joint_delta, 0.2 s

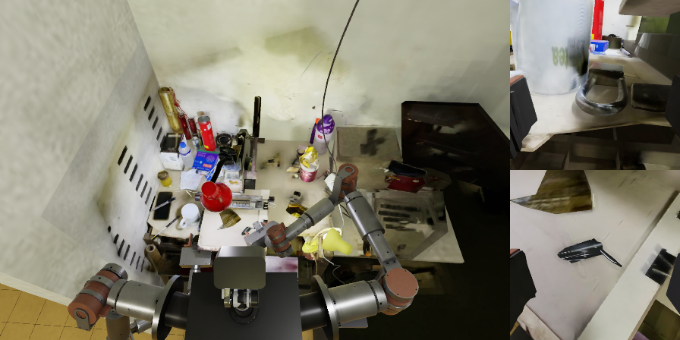R joints -7 91 0 -115 40 95 92, 320 -18 200, 58 37 -73, 54 -84 0, 71. L joints -60 -89 130 -90 125 60 -125, 363 256 24, 100 -1 2, -1 -100 9, 72. Camera -181 -47 1373, 57 2 -82, 1 -100 -2

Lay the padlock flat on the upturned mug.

R500500500500500500500501 L496502500506506496489501
